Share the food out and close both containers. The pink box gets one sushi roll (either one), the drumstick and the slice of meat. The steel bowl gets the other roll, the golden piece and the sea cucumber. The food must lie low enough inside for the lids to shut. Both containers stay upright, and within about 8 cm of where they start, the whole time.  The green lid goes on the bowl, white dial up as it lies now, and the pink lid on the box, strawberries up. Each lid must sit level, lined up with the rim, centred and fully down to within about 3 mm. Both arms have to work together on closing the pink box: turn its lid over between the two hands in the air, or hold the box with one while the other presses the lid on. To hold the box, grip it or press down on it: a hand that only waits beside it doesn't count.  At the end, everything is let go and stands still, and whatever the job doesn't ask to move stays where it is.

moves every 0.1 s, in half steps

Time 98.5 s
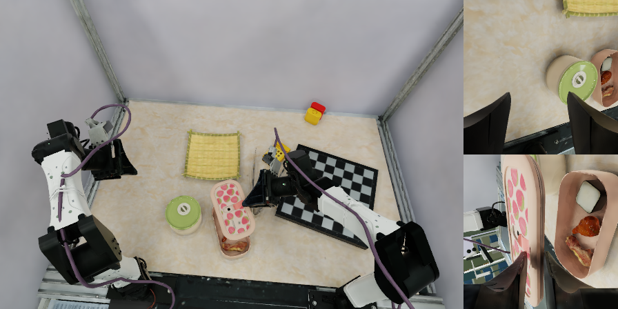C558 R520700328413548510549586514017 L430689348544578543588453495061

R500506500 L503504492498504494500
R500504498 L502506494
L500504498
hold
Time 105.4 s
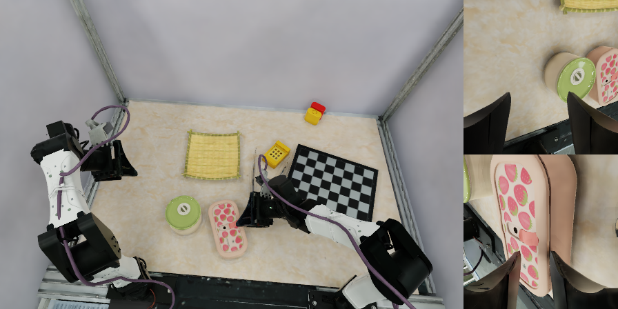C558 R518722319426565518567573513030 L430690347547578542587451494061

R499482508505498508500
R507482512505498508500
R517478513505498508500
R525474512505498508500
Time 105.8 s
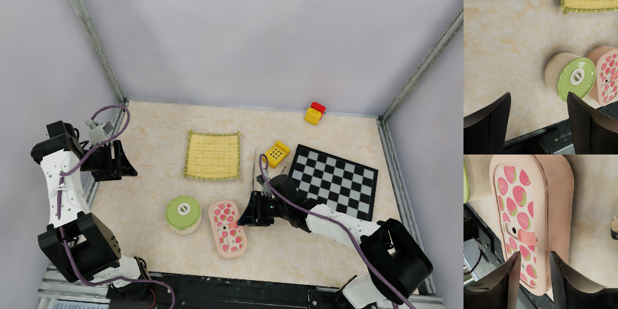C558 R520722321426565518567573514030 L430690347547578542587451494061

R533460514503498512500
R537446515501496516500
R537430519498494524512
R536418522496494530512
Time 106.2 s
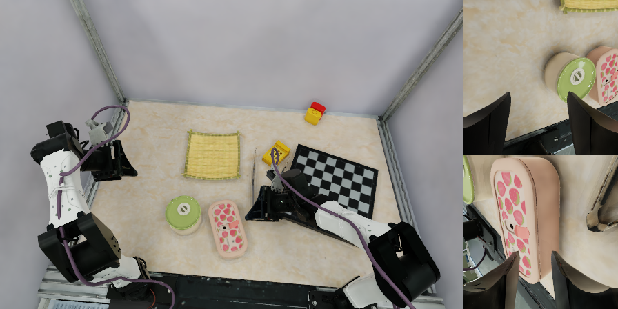C558 R526719324425563519565575512033 L430690347547578542587451494061

R523418518498492532512
R515420513498490532500
R504438502502490524500
R498452496501490518500
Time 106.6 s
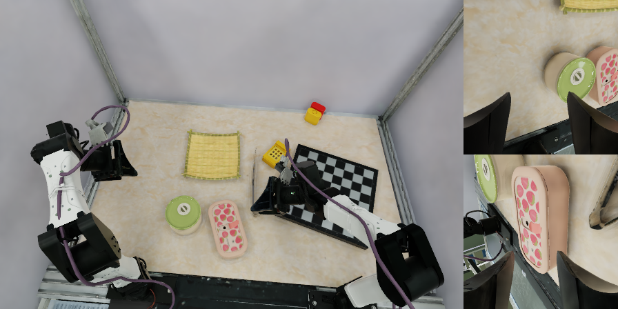C558 R530712328418555517557582509045 L430690347547578542587451494061

R493464492503492514500
R494466494503494512500
R494468498505494510500
R496468500505496510500
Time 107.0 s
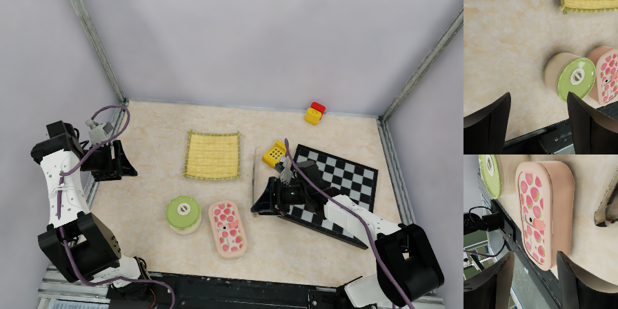C558 R529711327417553515555583510045 L430690347547578542587451494061

R496472502505496508500
R498478502504498506500
R500490502
hold
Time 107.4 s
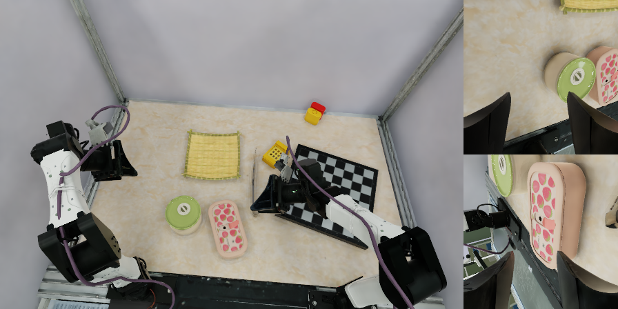C558 R529707327415550515552585512045 L430690347547578542587451494061

hold
hold
hold
hold
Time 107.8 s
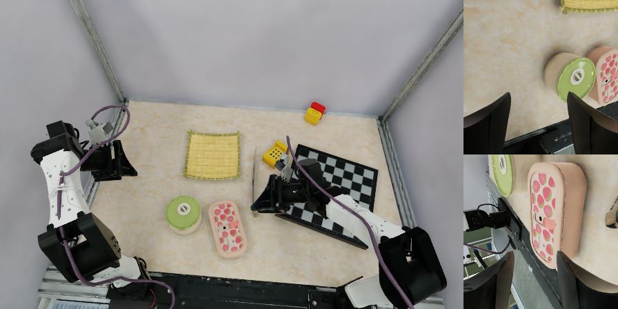C558 R529707327415550515552585512045 L430690347547578542587451494061

hold
hold
hold
hold
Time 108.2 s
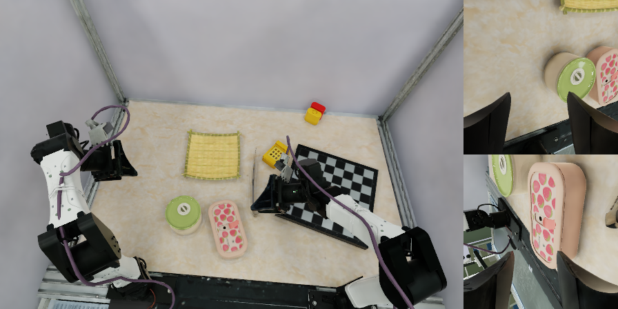C558 R529707327415550515552585512045 L430690347547578542587451494061

hold
hold
hold
hold
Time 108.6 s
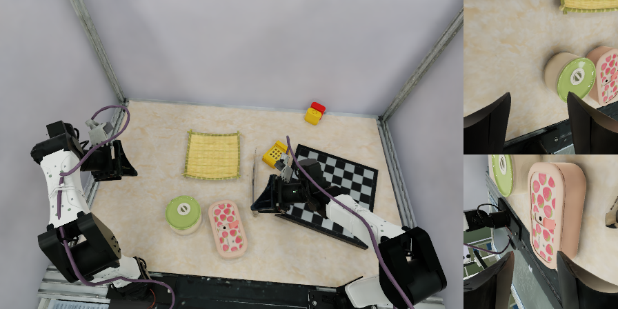C558 R529707327415550515552585512045 L430690347547578542587451494061

done
